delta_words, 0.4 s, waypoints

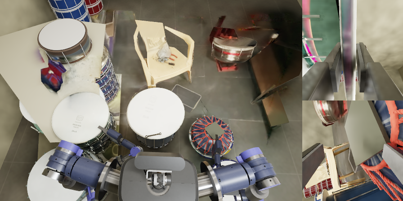R 560 1624 505, 19 39 90, -8 92 -38, 70. L -360 1173 441, -86 0 51, 0 -100 0, 14. Camera 2027, -1 87 49, 100 1 0

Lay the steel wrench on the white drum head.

R left 34 up 14 near 27 tipnear 3 ccw 6 tipleft 4 close 1 L up 1 near 1 tipaway 0 close 14
